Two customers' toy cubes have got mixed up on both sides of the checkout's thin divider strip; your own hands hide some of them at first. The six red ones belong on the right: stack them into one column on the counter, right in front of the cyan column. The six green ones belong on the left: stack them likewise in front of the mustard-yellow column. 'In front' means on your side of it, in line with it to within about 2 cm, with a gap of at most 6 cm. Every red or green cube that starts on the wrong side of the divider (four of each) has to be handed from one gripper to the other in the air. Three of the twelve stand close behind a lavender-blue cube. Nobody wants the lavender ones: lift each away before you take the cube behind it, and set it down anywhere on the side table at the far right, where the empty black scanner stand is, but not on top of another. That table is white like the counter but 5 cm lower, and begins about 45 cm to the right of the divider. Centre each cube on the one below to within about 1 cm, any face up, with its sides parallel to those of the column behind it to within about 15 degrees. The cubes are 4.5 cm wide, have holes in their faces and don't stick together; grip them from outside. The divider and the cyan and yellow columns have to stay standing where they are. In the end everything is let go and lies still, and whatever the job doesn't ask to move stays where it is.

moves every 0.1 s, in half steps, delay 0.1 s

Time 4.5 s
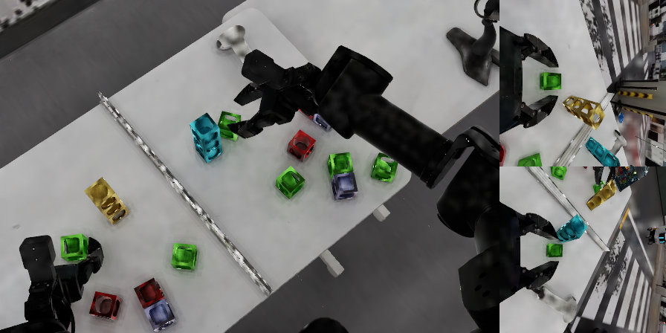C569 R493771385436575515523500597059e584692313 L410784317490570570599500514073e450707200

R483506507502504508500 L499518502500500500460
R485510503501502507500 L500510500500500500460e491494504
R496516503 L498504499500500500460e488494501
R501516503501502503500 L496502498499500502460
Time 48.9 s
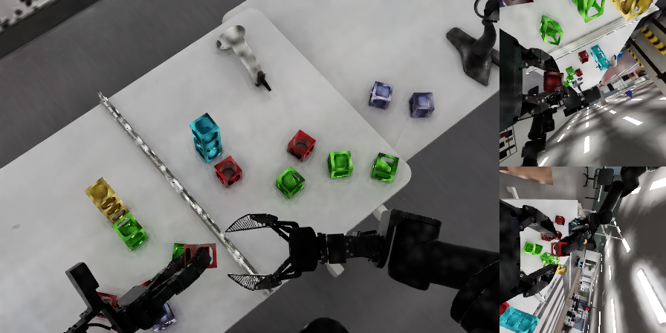C569 R488751304400504495495476597074e611703279 L481752305568524569548414482044e439701184

R442504498
R448500499500498500483
R463500501500498500483
R479500500500500500460
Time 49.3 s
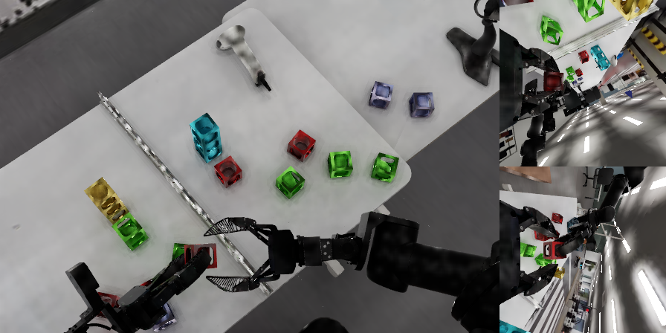C569 R479751304400504495494476597068e606706279 L481752305568523569548414482044e439701184

R488500498500500500460
R494500499500500500460
R496498500500500500460
R496498500500500500460 L500500500500500500531
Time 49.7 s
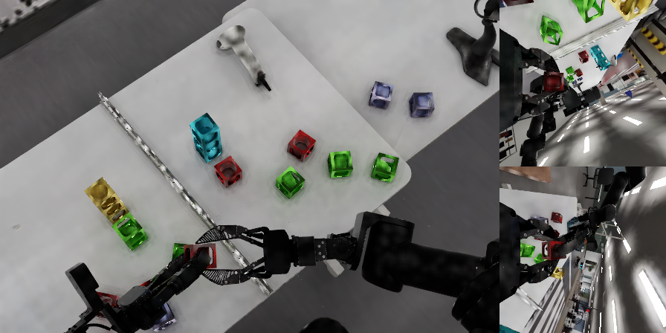C569 R477752303400504495494476597044e605706279 L480752305568524569548414482044e439700184

R497498501501500503460 L502500501500502500531
L492496489500502500527
L478492481500500500513
R510502503499502497490 L461490470500500504500
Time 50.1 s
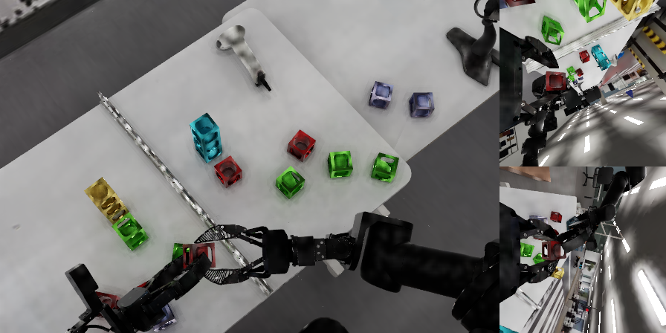C569 R477752304400503495495476597044e604707279 L480752304569523569548414481071e438700183

R520502509 L456490463499500506500
R523504533493514496490 L445502468498500521500
R517510552490526493490 L442514473495502534500
R514512558487532491490 L440518481497504539500
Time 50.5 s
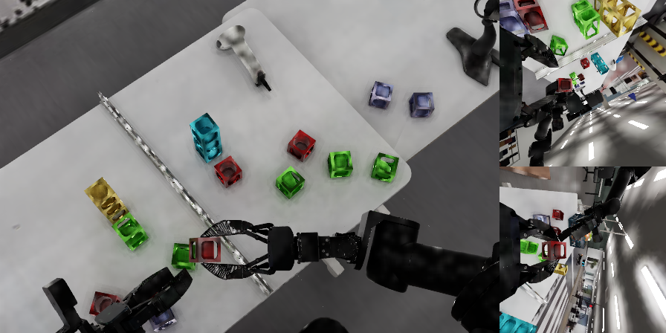C569 R480754309400508505503480598044e608705278 L469753296565535567559421484073e433694177

R514510559487532491490 L437518487497504539500
R514510559487532491490 L440522486495504538500
R513510561487532491490 L441524487495504538500
R513510561487532491490 L440526488497504539500
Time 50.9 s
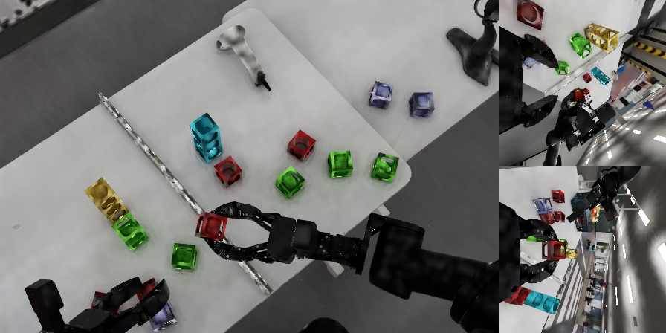C569 R482756320404516524522488597044e611704275 L458758293556552565577438484073e429690175

R513508561487532491490 L441526487496504541500
R511508560487532491490e494508477 L443528488494504540500
R510508562487532491490e487512477 L442526489495506538500
R511508565487534491490 L442528489495504538500
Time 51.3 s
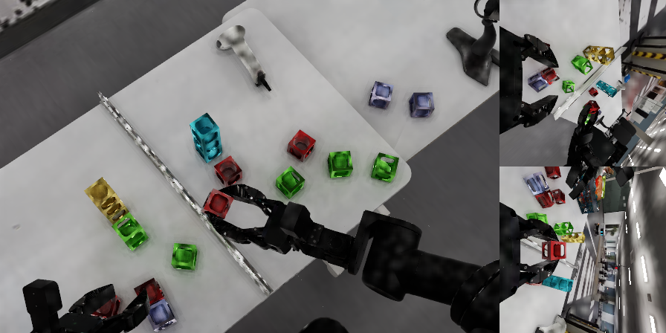C569 R485760333414527543543494590044e611705272 L446764290540568561591462483073e426686174

R511508565487534491490 L440528488495504538500e499500497
R507506563486532492490 L448528488496504537500e503502499
R507506563489532492490 L453528491495502534500
R504500543496520495490 L474518493497502519500
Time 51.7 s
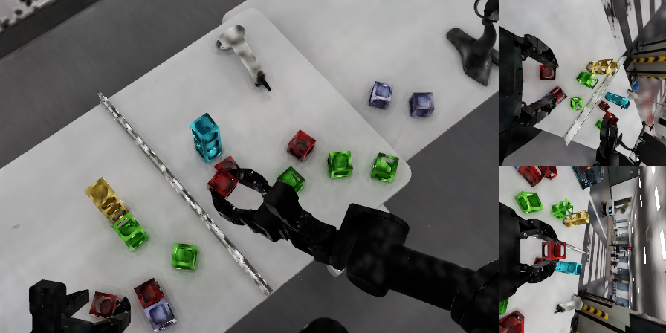C569 R488763345429539558563498578044e607707270 L434771287521579558597487482073e426686173

R502500535495516497490 L488512498499502511500
R508508540491520495490 L488514501500502513500
R503502540493518496490 L491516500498502512500
R500498530496512498490 L496510503499500506500
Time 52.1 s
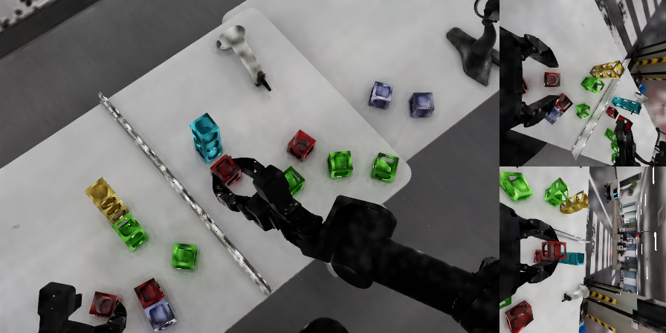C569 R489765352439545565573499569044e601710270 L430774286514582556598497480073e426686174

R502506522496510498490 L495504504
R504512518496510498490 L496504503
R505514516496510498490 L497506501
R503512515498508499490 L497506501
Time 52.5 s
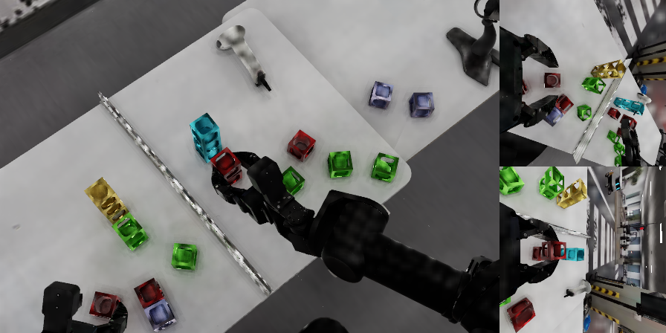C569 R489766355444548568577499564044e598711270 L430776286512582556598499480073e426687174

R503512515498508499490 L498506499
R505512516496508498490 L500506500
R504510514496508498490 L500506500
R503506511
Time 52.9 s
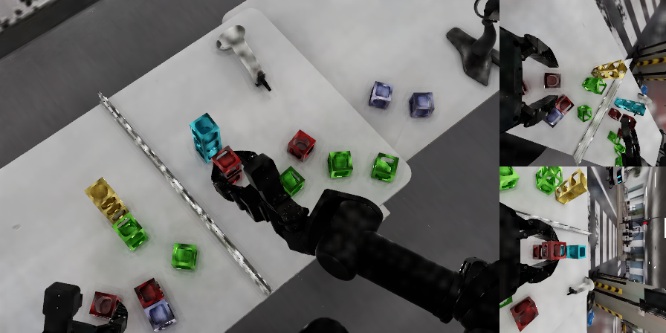C569 R489768357448550569580500560044e595712270 L430777286512582556598499481073e427687174

R502504505e502498508
R502502505e504498509
R502500505
hold
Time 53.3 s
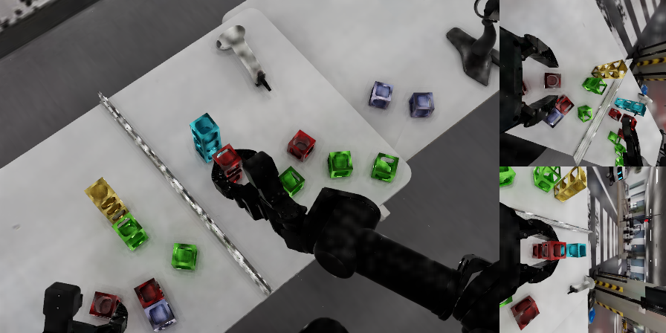C569 R489769358449551570581500559044e594712271 L430777286512582556598499481073e427687175

hold
hold
hold
hold
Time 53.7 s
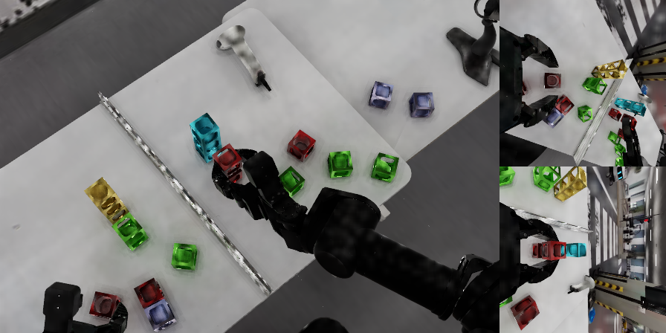C569 R490769358449551570581500559044e594712271 L430777286512582556598499481073e427687175

hold
R499516502 L499512502
R498530504 L497524501
R497534501 L498544499
R498526499 L499554497
R498516499 L500548496499500502484
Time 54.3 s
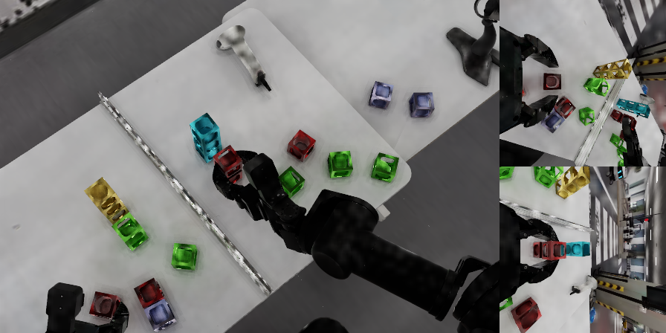C569 R490774359450550570581500559044e593713272 L429783287512582556598500480073e428689176

R496510498 L498534495499500502484
R495504497501498503525e505496512 L498518499500498500460
R495502497501498503525e507496513 L498510499500498500460
R501504498501498498522 L498504499500500500460
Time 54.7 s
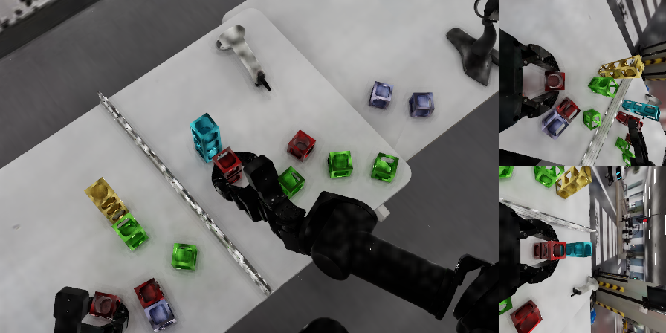C569 R489775359449550570581501559051e592712272 L430789286511582556598500481049e430692177

R499502497498500499511 L498502499500500500460
R507492490 L498486499500500500460
R511480483 L499472497500500500460
R521472473502498501500 L499450502501498494490
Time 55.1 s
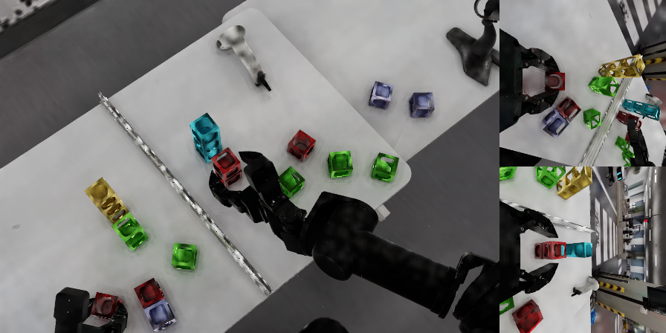C569 R490774358449550570581501559067e594712273 L430788286512582556598499480044e430691177

R525466466 L497436505503498486490
R519468456507484504500 L516434509505498478490
R506470451511472508500 L536444508506496472490
R506482446513468509507 L554456509506496467490
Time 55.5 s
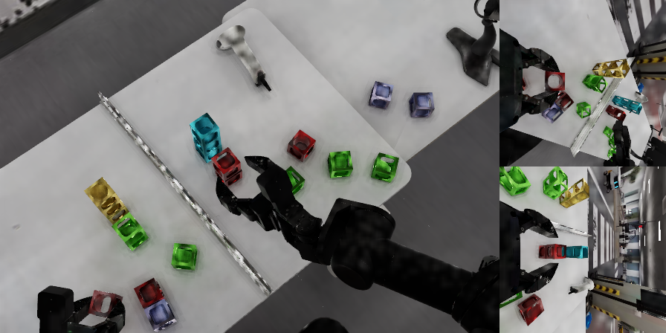C569 R493767352442546568576500565068e603709271 L434777286522579557597486482044e427688174

R502484442512468511507 L556466505506496467490
R502488442511468508506 L557468508506496467490
R503492443512468507500 L559470509505496466490
R501488444513468509500 L559470516505496466490e520522501
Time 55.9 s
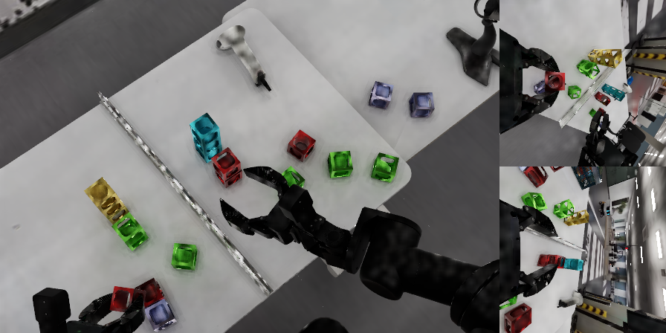C569 R492762341424534556559498581074e613704271 L447770287539569561591463483044e428689172

R502492445513468509500 L558470520506496467490e522526505
R502492445511468508500 L556470523505496466490
R502492446511468508500 L553472524504496468490
R500490445513468509500 L552470530505496466490
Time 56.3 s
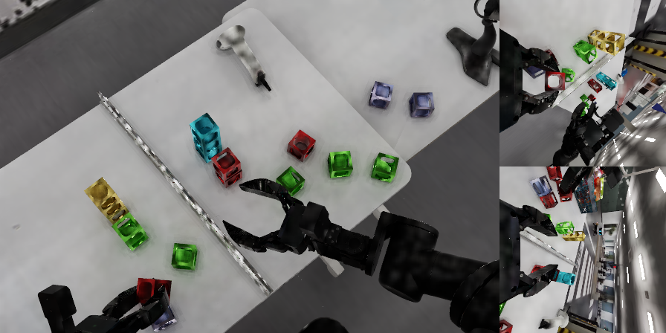C569 R492758330411522539539494592074e616701273 L460764291553555564580442483044e432693174

R499490447514468508500 L551470532505496466490
R498488449514468508500 L547470534505496466490
R499488452513470509500 L546470534505496469490
R500496470508482506500 L525484520503498481490
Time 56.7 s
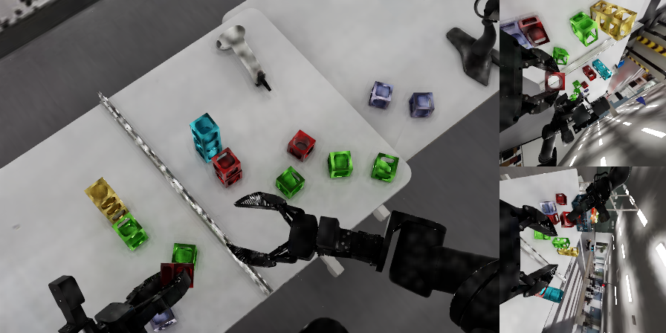C569 R491754318403512519517486598074e616701276 L471758298564539567564425482044e436698178

R500498475507484504500 L519484519502498483490
R496492469506482506500 L522482523501496480490
R497494471506482506500 L524478527503498481490
R499498481505488503500 L514486516502498488490
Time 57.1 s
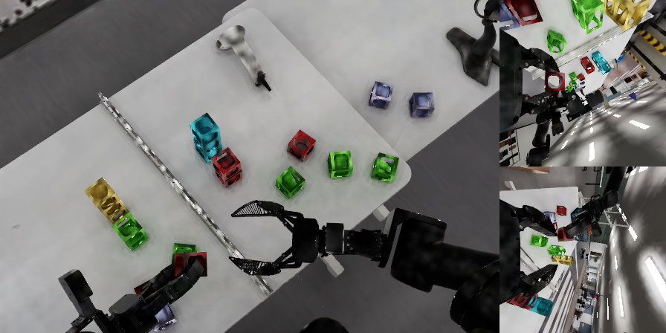C569 R491753312400507506505481598074e614701278 L477754302568528568553417482044e439701182

R498498483504492502500 L507492513501498494490
R498496478504492502500 L504492509
R498498478504492502500 L502492508
R498498483504492502500 L502492508
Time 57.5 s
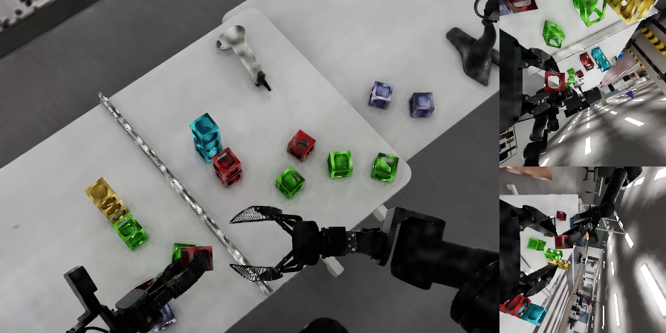C569 R491752309400505500499478598074e613702279 L480753304568525569549415482044e441702183

R498498483502494501500 L502492508501500498490
R498496483502494501500 L502492508
R499496481501494503500 L502492508
R499498488 L502494505
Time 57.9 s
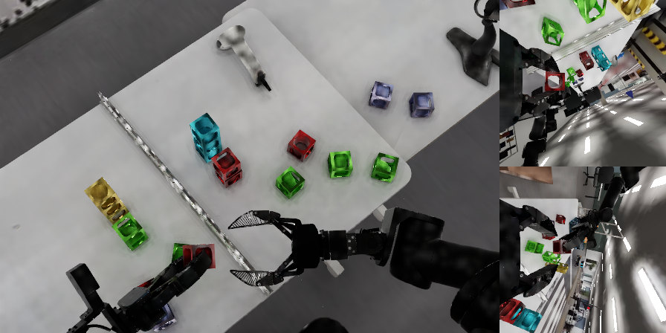C569 R490751306400504496495476597074e613702279 L481753305568524569548414482044e441702184

R500502496 L498494504
L496494503
L496494503e506504501
L496496503e506506501
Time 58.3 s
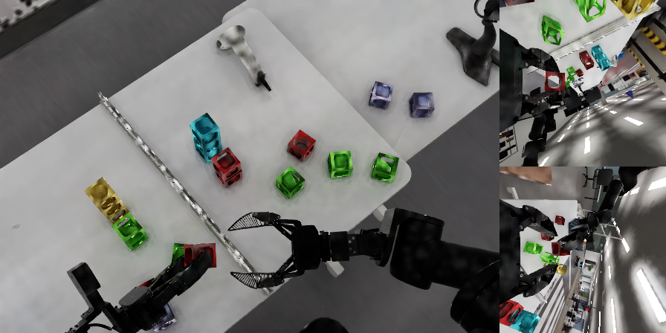C569 R490750305400503495495476597074e612702279 L481752305568524569549415482044e441702184

L499496502
hold
hold
hold
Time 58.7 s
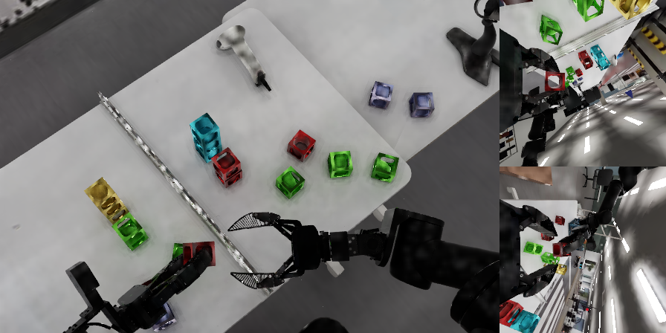C569 R490751305400503495494476597074e612702279 L481752305568524569549415482044e442703184

hold
hold
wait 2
R484500496
R470502493
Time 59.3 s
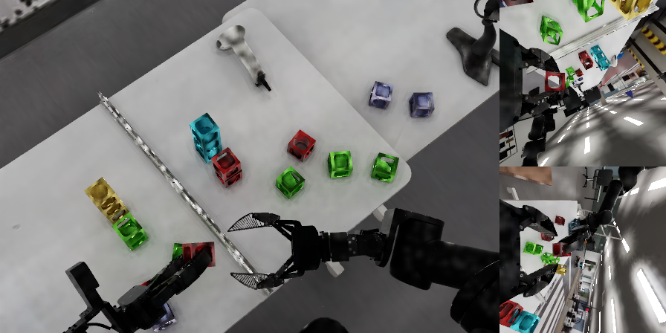C569 R490751305400504495494476597074e612702279 L481752305568524569549415482044e442703184

R450496496
R439496499
R447494501503500504483
R462496503501500503483
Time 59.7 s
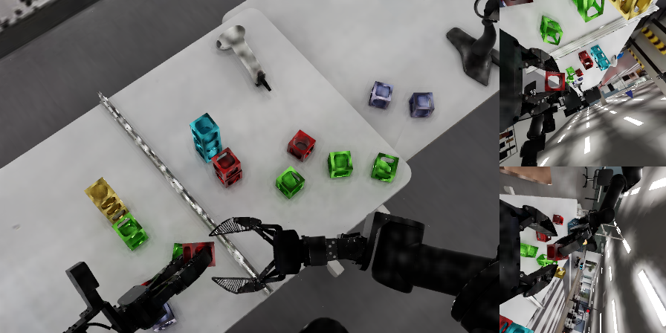C569 R481751303400503494494476597073e607705278 L481752305568524569549415482044e442703184

R481502506500500500460
R489502503501500498460
R495502504501500498460
R498502499500500500460
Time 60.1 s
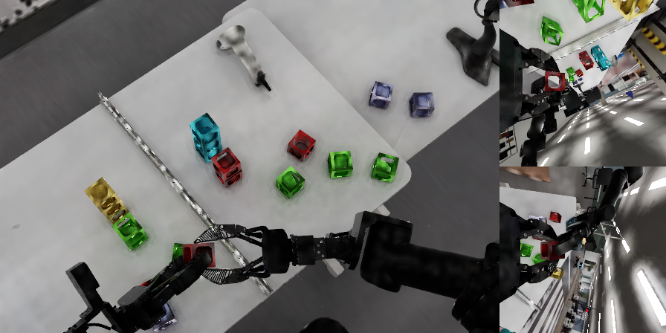C569 R477751303400503495494476597044e604707279 L481752305568524569549415482044e442703184

R498502499500500500460 L501498503501500498530
R498502499500500500460 L501498503501500498530
L491496491501500498527
L479498480500500500514
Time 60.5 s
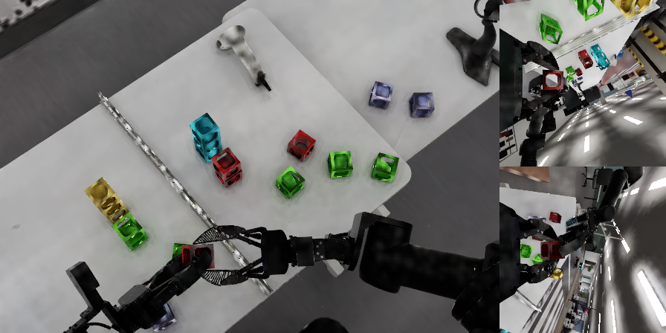C569 R476751303400503494494476597045e604707278 L481751305569523569548414481065e442703184

R511500508 L467496469498498504505
R520500513500504500490 L462492461497498505500
R522502535494516494490 L463504464491492516500
R518502551490526490490 L470514471486486526500
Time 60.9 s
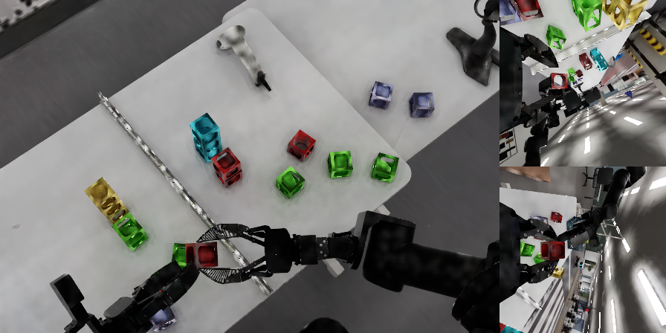C569 R478752305400504497496477597045e605706278 L474750299566527570551416483073e439700178

R514496558487530491490 L481518472485484528500
R514496559487532491490 L480520473484484530500
R514496559487532491490 L482524474484484530500
R513494561487532491490 L483522477485486528500
